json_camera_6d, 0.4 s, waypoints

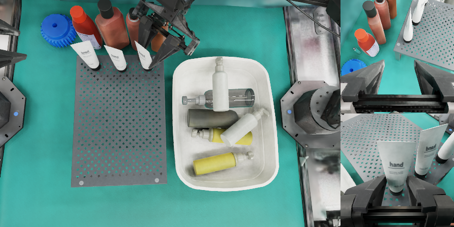R -53 -125 530, -57 76 31, -78 -62 8, 28. L -290 -129 431, 65 -13 75, 36 92 -15, 46. Camera 691, 5 -18 -98
{"right": {"position": [-0.053, -0.125, 0.530], "rotation": [-0.256, 0.197, -0.946, -0.782, -0.617, 0.083], "gripper": 0.028}, "left": {"position": [-0.290, -0.129, 0.431], "rotation": [0.669, -0.373, -0.643, 0.364, 0.919, -0.155], "gripper": 0.046}}

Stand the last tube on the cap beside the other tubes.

{"right": {"position": [-0.062, -0.124, 0.534], "rotation": [-0.219, 0.153, -0.964, -0.772, -0.631, 0.075], "gripper": 0.000}, "left": {"position": [-0.290, -0.129, 0.431], "rotation": [0.668, -0.375, -0.643, 0.365, 0.918, -0.156], "gripper": 0.047}}
